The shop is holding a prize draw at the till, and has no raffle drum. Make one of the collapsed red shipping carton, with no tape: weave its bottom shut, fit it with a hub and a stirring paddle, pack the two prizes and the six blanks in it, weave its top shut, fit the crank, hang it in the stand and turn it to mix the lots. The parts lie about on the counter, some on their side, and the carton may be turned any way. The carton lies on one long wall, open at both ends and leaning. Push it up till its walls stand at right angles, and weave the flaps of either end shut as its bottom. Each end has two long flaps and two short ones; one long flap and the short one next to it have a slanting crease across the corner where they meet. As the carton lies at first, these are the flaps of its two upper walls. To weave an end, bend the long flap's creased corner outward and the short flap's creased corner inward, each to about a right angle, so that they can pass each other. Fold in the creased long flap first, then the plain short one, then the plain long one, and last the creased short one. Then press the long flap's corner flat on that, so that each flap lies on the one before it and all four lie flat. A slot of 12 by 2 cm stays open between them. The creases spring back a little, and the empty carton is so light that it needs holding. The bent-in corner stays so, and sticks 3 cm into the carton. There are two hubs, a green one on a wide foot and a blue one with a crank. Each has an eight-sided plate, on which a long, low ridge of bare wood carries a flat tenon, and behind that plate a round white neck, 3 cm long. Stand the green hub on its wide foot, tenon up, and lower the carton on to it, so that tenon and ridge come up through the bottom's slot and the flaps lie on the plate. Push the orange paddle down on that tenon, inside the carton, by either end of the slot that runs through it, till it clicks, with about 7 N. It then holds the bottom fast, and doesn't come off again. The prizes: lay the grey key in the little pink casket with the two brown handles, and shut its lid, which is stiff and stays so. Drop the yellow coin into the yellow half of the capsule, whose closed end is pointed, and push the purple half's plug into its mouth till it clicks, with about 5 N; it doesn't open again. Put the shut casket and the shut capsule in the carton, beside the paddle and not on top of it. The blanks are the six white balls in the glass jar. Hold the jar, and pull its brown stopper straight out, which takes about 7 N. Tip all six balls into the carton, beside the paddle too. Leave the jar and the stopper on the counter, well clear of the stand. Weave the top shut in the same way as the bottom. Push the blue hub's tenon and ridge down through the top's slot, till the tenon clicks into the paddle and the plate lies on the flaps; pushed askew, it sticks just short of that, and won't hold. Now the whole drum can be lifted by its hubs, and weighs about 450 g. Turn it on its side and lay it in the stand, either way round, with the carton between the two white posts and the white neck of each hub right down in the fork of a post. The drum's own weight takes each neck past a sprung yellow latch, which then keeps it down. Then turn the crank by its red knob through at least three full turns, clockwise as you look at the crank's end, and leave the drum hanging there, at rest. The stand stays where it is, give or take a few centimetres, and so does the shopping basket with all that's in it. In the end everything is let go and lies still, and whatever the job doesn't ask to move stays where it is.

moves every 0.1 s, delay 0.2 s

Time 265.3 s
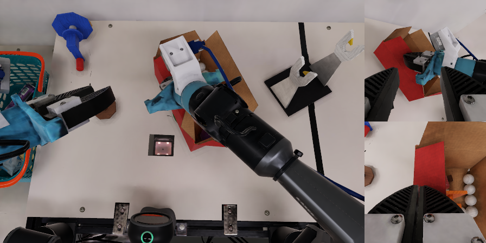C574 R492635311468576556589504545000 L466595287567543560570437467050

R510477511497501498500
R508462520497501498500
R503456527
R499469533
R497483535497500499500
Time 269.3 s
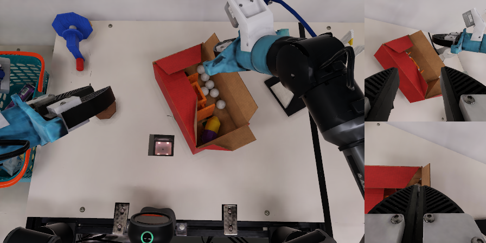C574 R519621324470576557590502544000 L466595287567543560570437467050

R500501498
hold
hold
hold
hold
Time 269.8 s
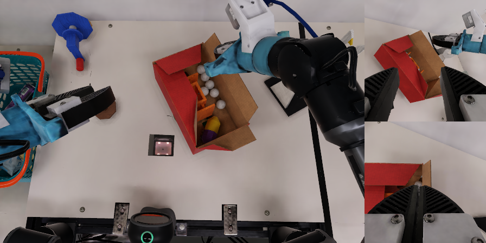C574 R520622323470577556590503544000 L466595287567543560570437467050

R514504502
R529508505
R537509507500501499500
R533517508
R527525507
R512529503
R500527501
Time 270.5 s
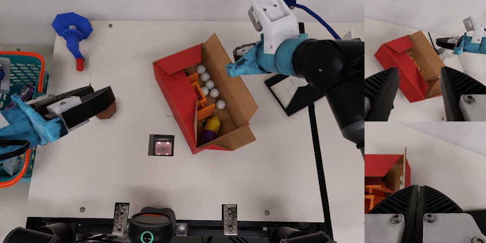C574 R531627324471578555590503543000 L466595287567543560570437467050

R483512495
R471498490
R473492491
R472496489
R468501488
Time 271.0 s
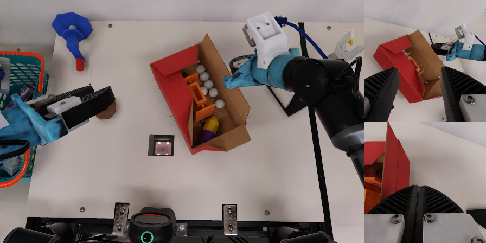C574 R528634321470578555590503544000 L466595287567543560570437467050

R465510488
R467516490501500501500
R475523494
R480527497
R490503491
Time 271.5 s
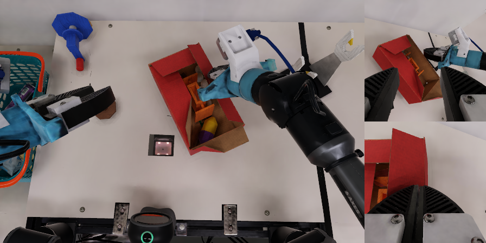C574 R517636316471578556590503543000 L466595287567543560570437467050

R499479482
R505468467498500499514
R508461459499500500513
R507467459501500500530
R507476459500500500521
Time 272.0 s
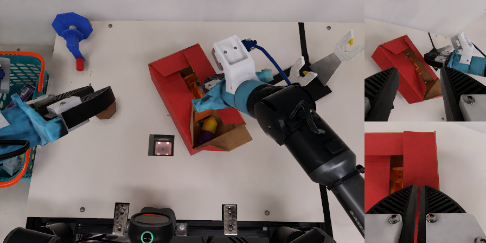C574 R515633309470578555590504543008 L466595287567543560570437467050

R507485461500500499511
R508491460499500499518
R508493460499500498517
R507494462500500498510
R506496475
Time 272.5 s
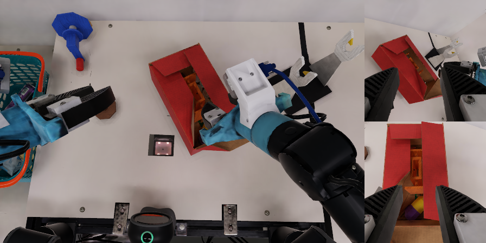C574 R517623291469577556590504544044 L466595287567543560570437467050

R505498480500501499513
R504500482500500499512
R504501482500500499507
R503501484
R503500488
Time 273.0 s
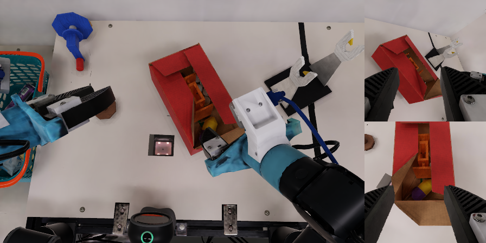C574 R519621280469578555589504545061 L466595287567543560570437467050

R503500491
R503500492
R502500493
R502501493
R502500494
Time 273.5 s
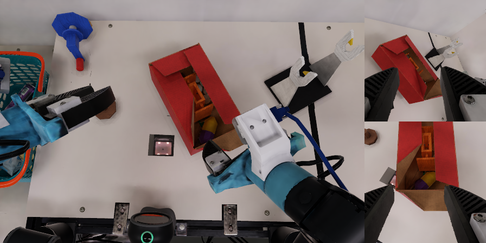C574 R520621274469578555589504545062 L466595287567543560570437467050

R502500497
hold
hold
hold
hold
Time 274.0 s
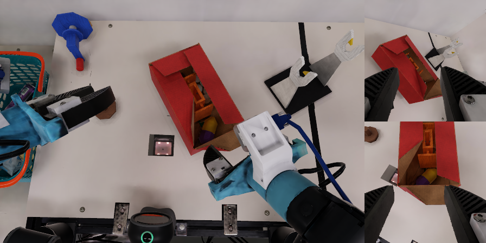C574 R520621272469578555589504545062 L466595287567543560570437467050

R498513502501499498500
R496525502
R494528505499502502490
R492524507497506506490
R492516509496510509479 L508510508494499499492
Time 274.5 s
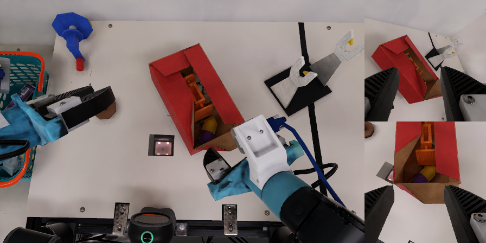C574 R520626272471579555589502545060 L466595287567543560570437467050

R493513510495512510484 L516520516489497498492
R494510508496511509492 L517521519488496498495
R494511508495511509484 L518524523487494499490
R495512508494512510485 L520525525486494499491
R496511507495511508491 L518519522489495499495
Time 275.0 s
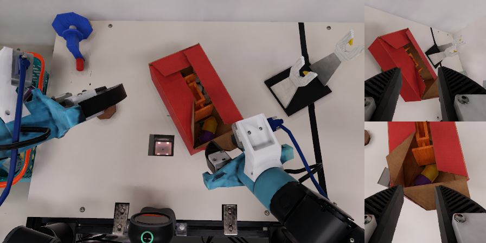C574 R519632274470578555594513533034 L470601291567548557569432476041

R497508505496507505500 L519520524488495499491
R498507503497503502500 L521522525488495499491
R499505502 L518519522489496499495
R498505501 L519521522489495499490
R497505501 L521522524488495498491
